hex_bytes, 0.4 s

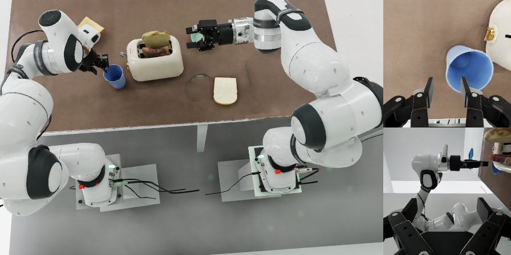R -30 839 562, -99 -1 -14, -1 100 0, 88. L -389 1013 531, 10 100 2, 99 -10 14, 42. Camera 1145, -1 96 27, 100 1 0

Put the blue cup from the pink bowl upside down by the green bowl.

8047FD80180080080000B7FD7F792A8077F67F985A
